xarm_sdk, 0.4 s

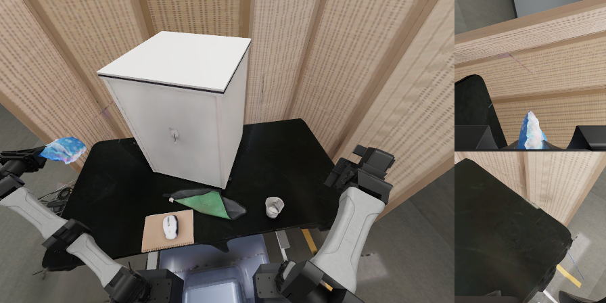R 228 -454 253, 52 -46 -72, -67 -75 0, 74. L 471 681 254, 98 13 -16, 18 -19 97, 27. Camera -66 -52 817, 66 -2 -75, -5 -100 -1
right.set_servo_cartesian([228.3, -454.3, 253.3, 179.9, -43.8, -41.7])
right.set_gripper_position(850)
left.set_servo_cartesian([470.8, 680.9, 253.9, 99.2, -12.1, 95.5])
left.set_gripper_position(308)

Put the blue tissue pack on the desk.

right.set_servo_cartesian([228.3, -454.4, 253.4, 179.9, -43.8, -41.7])
left.set_servo_cartesian([426.6, 659.6, 245.2, 104.5, -16.7, 97.6])
left.set_gripper_position(188)
